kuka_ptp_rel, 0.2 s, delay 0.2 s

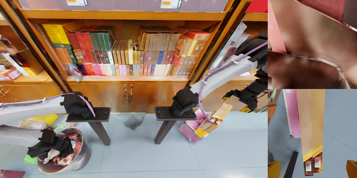R joints -81 130 90 -50 0 -24, 66 -641 478, 0 -1 -100, -84 -55 0, 79. L joints 114 168 54 20 0 -12, -89 432 193, 3 -5 -100, 81 59 -1, 35. Camera -252 5 928, 73 -3 -69, -2 -100 1

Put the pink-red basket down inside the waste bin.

R: GRIP(80.0)
L: PTP_REL {A1 -0.08, A2 1.42, A3 1.03, A4 0.44, A5 0.00, A6 -0.46}
L: GRIP(0.0)
